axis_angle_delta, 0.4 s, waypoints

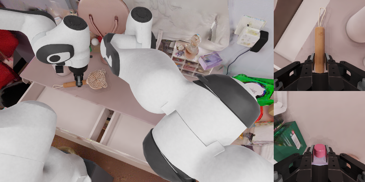R 569 253 211, 21 21 -96, -84 54 -7, 23. L 358 424 215, -11 19 -98, 88 48 0, 21. Camera 10 44 951, 45 14 -88, 30 -95 0

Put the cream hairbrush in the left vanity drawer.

right position: -0.2 -1.1 3.4; rotation: -0.72 0.48 0.50 0.2; gripper: 0.0
left position: -0.1 0.0 1.8; rotation: 0.50 0.78 -0.38 0.3; gripper: 0.0
